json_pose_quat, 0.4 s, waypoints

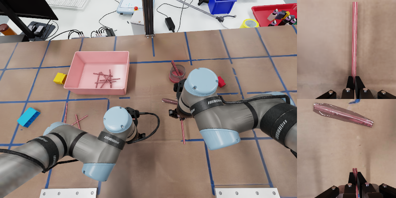R 401 -138 87, 0 0 -100, 0 -100 0, 6. L 317 91 15, -5 0 -100, 1 -100 0, 5. Camera 221 -17 704, 41 4 -91, -2 -100 -5
{"right": {"position": [0.401, -0.138, 0.087], "rotation": [0.001, 1.000, 0.001, 0.000], "gripper": 0.006}, "left": {"position": [0.317, 0.091, 0.015], "rotation": [0.001, -1.000, -0.004, 0.025], "gripper": 0.005}}

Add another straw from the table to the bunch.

{"right": {"position": [0.401, -0.133, 0.086], "rotation": [0.001, 1.000, 0.002, -0.002], "gripper": 0.003}, "left": {"position": [0.324, 0.121, 0.049], "rotation": [0.000, -1.000, -0.005, 0.025], "gripper": 0.015}}
